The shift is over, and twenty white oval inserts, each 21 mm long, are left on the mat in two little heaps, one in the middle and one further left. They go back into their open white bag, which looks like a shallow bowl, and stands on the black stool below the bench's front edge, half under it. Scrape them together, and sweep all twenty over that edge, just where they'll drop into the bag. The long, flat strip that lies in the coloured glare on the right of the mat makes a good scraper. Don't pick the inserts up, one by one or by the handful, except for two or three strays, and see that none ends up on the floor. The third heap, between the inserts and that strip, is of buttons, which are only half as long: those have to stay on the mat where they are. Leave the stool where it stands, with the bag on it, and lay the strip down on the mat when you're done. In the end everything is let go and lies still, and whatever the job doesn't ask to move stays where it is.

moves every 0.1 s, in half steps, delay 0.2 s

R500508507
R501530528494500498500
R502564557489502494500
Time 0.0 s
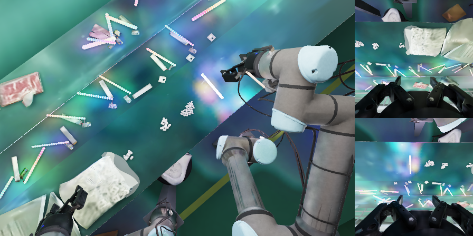C583 R549659318467587537423498436088 L410658204469587537422498438088

R502610590482502491500
R497660616475502486500
R492710632469502481500
R491676604474502485500
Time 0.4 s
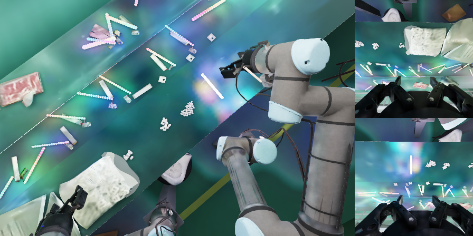C583 R549665324469589533423497436088 L410658204469587537422498438088

R484712601472502481500
R476742590471502478500
R479700567478500483500
R474734558476500479500
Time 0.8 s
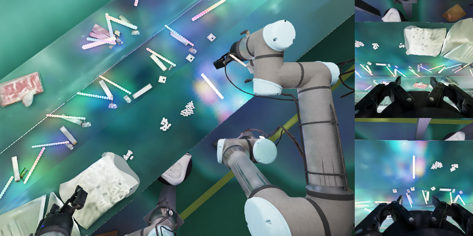C583 R548685336475594524422495437088 L410658204469587537422498438088

R470756540475500476500
R475708526480500480500
R474726511480500477500
R476726495481498475500
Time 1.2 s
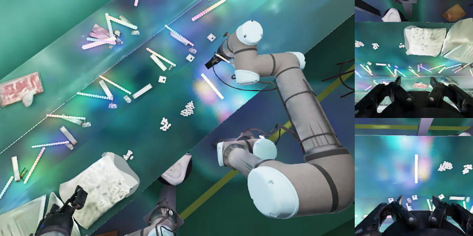C583 R545716346484598513422495438088 L410658204469587537422498438088

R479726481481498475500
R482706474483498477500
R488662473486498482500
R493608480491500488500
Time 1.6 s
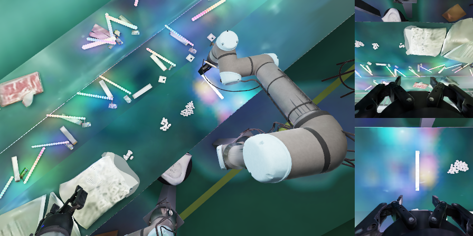C583 R542743346493600505422498438088 L410658204469587537422498438088

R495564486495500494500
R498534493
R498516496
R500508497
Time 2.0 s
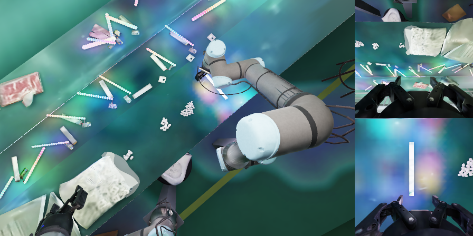C583 R541758344499600500422500437088 L410658204469587537422498438088

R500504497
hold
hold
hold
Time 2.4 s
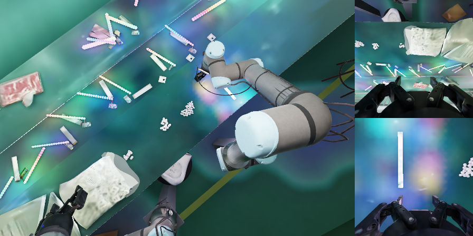C583 R541759343500600500422500438088 L410658204469587537422498438088

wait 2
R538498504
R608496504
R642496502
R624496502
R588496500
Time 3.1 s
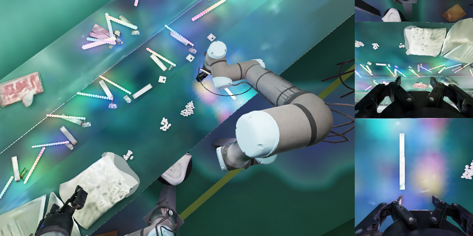C583 R545760343500600499422499438088 L410658204469587537422498438088

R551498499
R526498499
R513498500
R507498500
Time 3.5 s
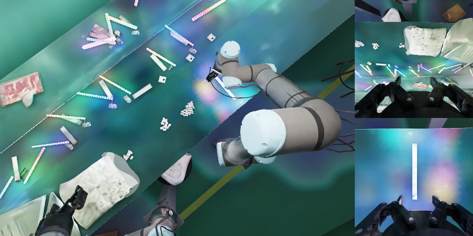C583 R557759343500600499422499438088 L410658204469587537422498438088

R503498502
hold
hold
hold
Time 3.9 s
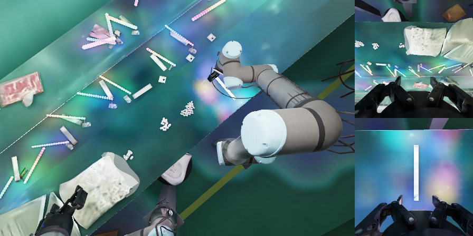C583 R559759343500600500422500438088 L410658204469587537422498438088

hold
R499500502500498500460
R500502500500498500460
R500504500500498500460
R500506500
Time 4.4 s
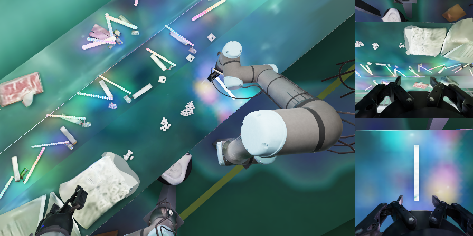C583 R559759343500600500422500437088 L410658204469587537422498438088

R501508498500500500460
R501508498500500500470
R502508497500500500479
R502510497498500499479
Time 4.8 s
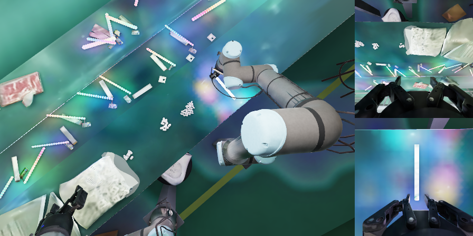C583 R559759344500600500422500437048 L410658204469587537422498438088

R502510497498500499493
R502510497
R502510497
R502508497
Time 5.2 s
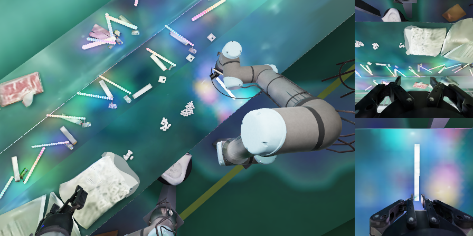C583 R559760344500600500422500437026 L410658204469587537422498438088

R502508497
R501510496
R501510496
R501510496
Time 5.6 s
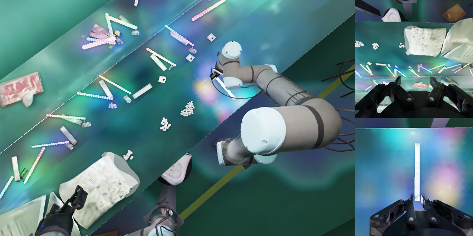C583 R559761344500600500422500437026 L410658204469587537422498438088

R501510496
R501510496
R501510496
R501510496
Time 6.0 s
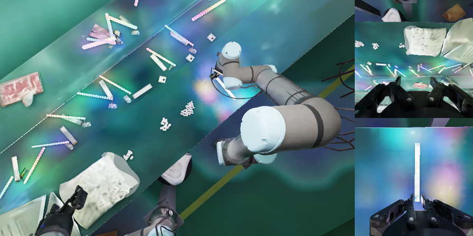C583 R559761344500600500422500437026 L410658204469587537422498438088

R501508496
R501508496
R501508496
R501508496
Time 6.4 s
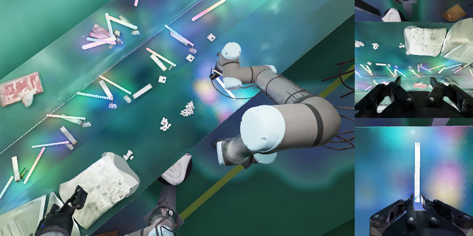C583 R559762344500600500422500437026 L410658204469587537422498438088

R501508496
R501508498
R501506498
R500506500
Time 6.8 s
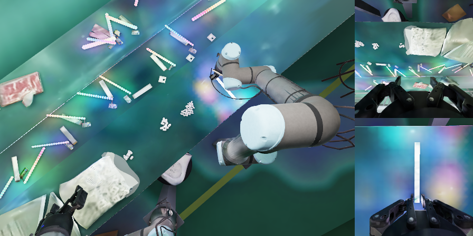C583 R559763343500600500422500437026 L410658204469587537422498438088

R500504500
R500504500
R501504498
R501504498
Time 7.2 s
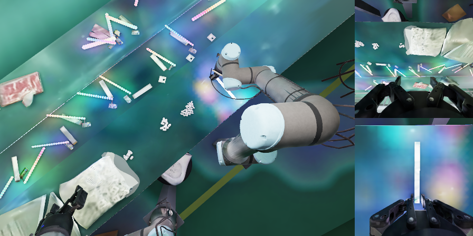C583 R559764343500600500422500437026 L410658204469587537422498438088

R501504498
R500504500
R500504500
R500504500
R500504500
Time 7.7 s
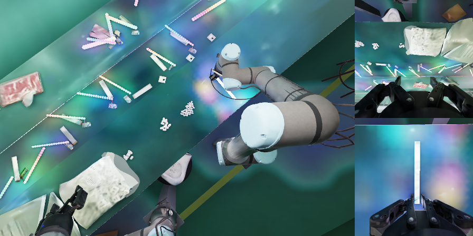C583 R559764343500600500422500437026 L410658204469587537422498438088

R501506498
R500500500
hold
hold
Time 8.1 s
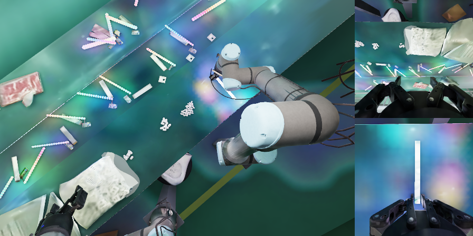C583 R559764344500600500422500437026 L410658204469587537422498438088

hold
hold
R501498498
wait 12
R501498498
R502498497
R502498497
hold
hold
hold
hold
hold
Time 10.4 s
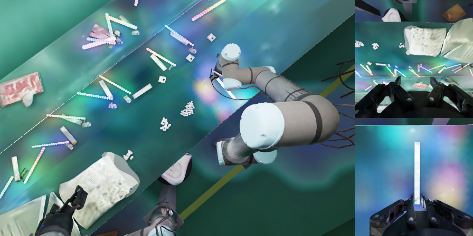C583 R560764343500600500422500437026 L410658204469587537422498438088

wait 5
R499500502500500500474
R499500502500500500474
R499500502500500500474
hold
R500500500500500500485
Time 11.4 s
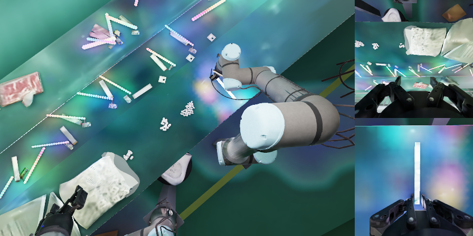C583 R560764343500600500422500437021 L410658204469587537422498438088

R500500500500500500486
R500500500500500500486
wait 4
R500492500
R500484500
R500466500
R500448500
R500454500
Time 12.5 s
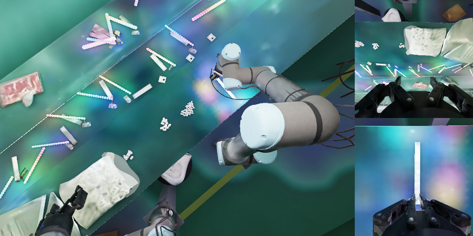C583 R560763343500600499422500437015 L410658204469587537422498438088

R500464500
R500478500
R500486500
R499494502
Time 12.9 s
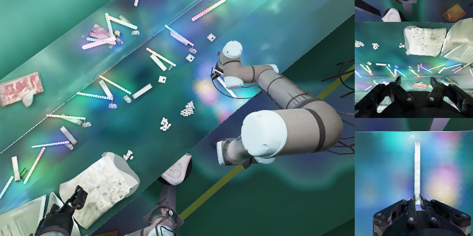C583 R560758343500600499422500437015 L410658204469587537422498438088

hold
hold
hold
hold
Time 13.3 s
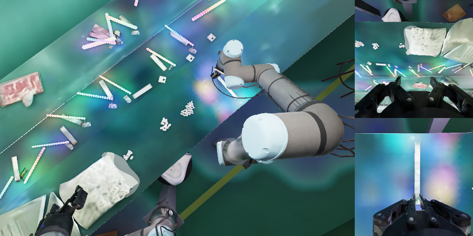C583 R560757343500600500422500437015 L410658204469587537422498438088

hold
R501504498
hold
hold
hold
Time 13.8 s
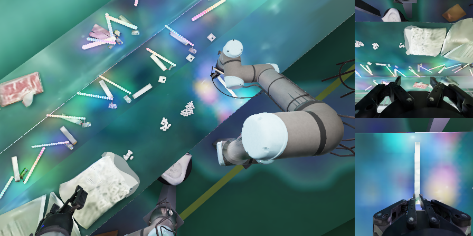C583 R559757343500600500422500437015 L410658204469587537422498438088

R490500493
R480500487500502500490
R469500481500504500490
R461498478
R460498477500506500490
R457496477502506501490
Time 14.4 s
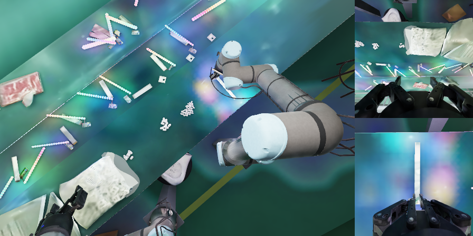C583 R558758342500600500422500437015 L410658204469587537422498438088

R466496482
R466496482
R465496481500504500490
R461498478500506500490
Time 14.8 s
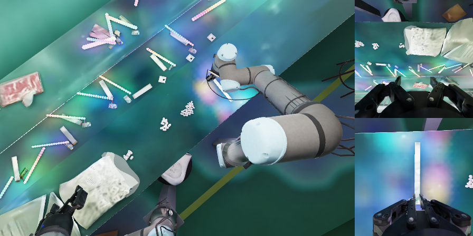C583 R553758339500600500421500439015 L410658204469587537422498438088

R458498476
R457498474500506500490
R457498474
R457496474500506500490
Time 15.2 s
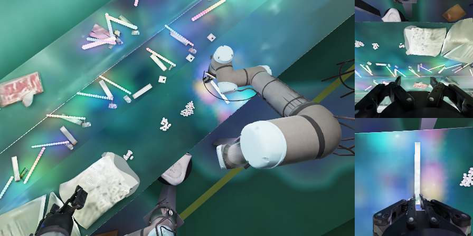C583 R549758337500600500419500441015 L410658204469587537422498438088

R461496478
R461496478500506500490
R460496477
R459496478500506500490
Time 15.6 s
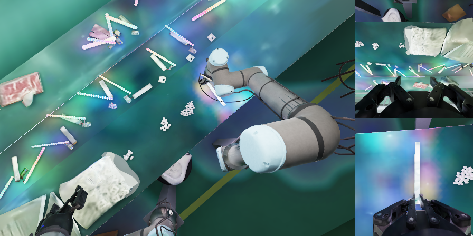C583 R544758334500600499418500443015 L410658204469587537422498438088

R457496477
R457496477502506501490
R455496476
R455498476502506501490
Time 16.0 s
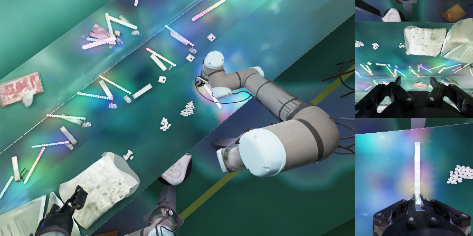C583 R539758331500600499417500445015 L410658204469587537422498438088

R459498478
R459498478500506500490
R459498478
R459498478500506500490
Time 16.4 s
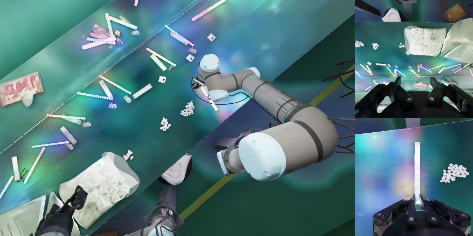C583 R534758328500600500416500446015 L410658204469587537422498438088

R457498477
R457498477500506500490
R455498476
R454498478500506500490
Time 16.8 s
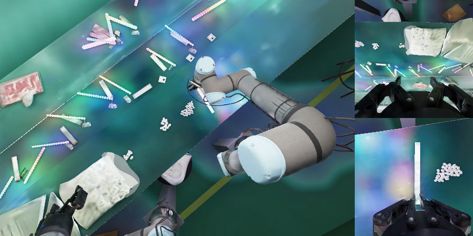C583 R529758325500600499414500448015 L410658204469587537422498438088

R459496478
R460496480500506500490
R459496478
R459498478500506500490
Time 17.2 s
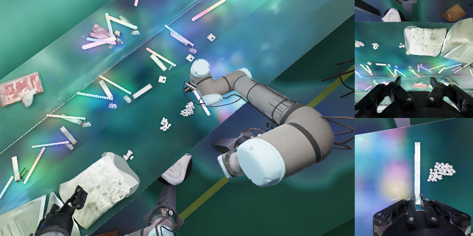C583 R524758322500600499413500450015 L410658204469587537422498438088

R457498477
R455498476502506501490
R454498478
R454498478502506501490
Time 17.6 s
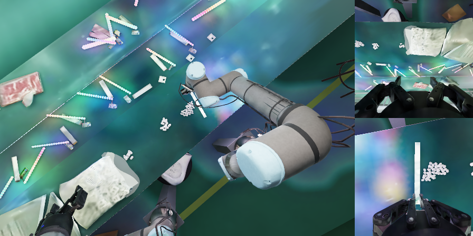C583 R520758319500600499412500452015 L410658204469587537422498438088

R457496480
R457496480500506500490
R457496480
R457498477500506500490
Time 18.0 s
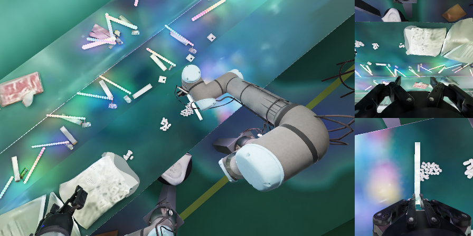C583 R515758316500600500411500454015 L410658204469587537422498438088

R457498477
R455498476500506500490
R455498476
R455498476500506500490
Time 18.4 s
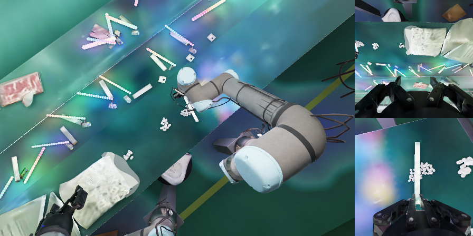C583 R510758313500600500410500456015 L410658204469587537422498438088

R459496478
R459496478
R459496478500504500490
R457498477500506500490
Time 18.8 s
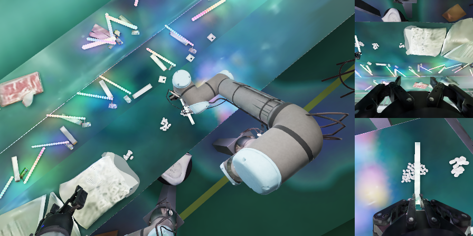C583 R505758310500600499409500458015 L410658204469587537422498438088

R457498477500506500490
R455498476502506501490
R455498476
R455498476502506501490
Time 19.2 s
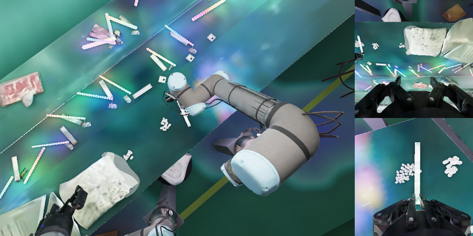C583 R500758308500600499408500460015 L410658204469587537422498438088

R457496480
R457496480500506500490
R457496480
R457498477500506500490
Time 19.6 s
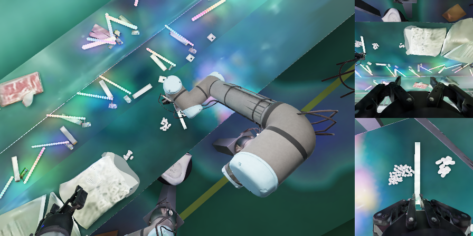C583 R495758305500600500408500462015 L410658204469587537422498438088

R455498476
R455498476500506500490
R455498476
R455498476500506500490
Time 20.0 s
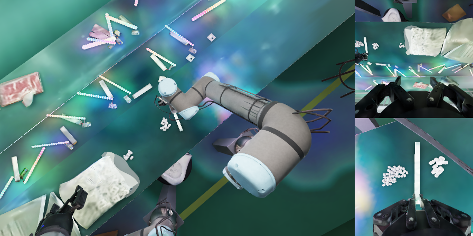C583 R491758302500600500407500464015 L410658204469587537422498438088

R459498478
R459496478
R459496478500506500490
R457496477
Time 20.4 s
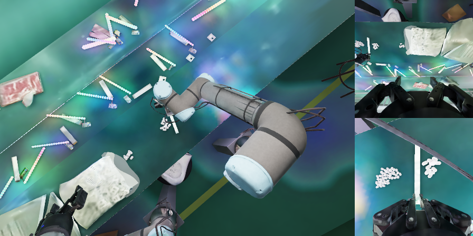C583 R485758299500600500406500466015 L410658204469587537422498438088

R455498476500506500490
R454498475
R454498475500506500490
R454498475
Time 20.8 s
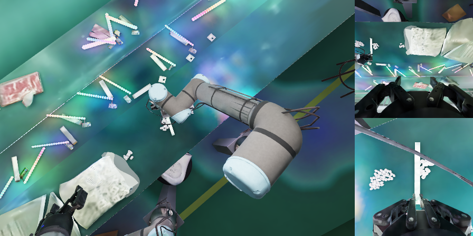C583 R480758296500600500405500468015 L410658204469587537422498438088

R460498477500506500490
R460498477
R460496477502506501490
R457496477
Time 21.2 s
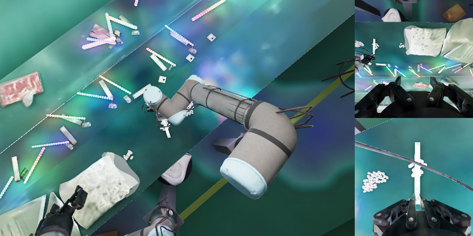C583 R475758293500600499405500470015 L410658204469587537422498438088

R455496476502506501490
R455498476
R455498476500506500490
R455498476
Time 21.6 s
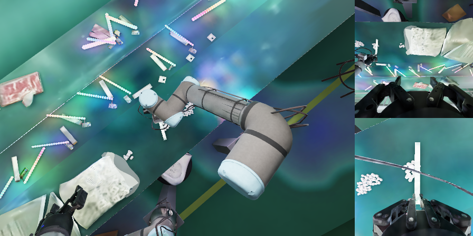C583 R471758290500600500404500472015 L410658204469587537422498438088

R459498478
R459496478500506500490
R457496477
R455496476500506500490
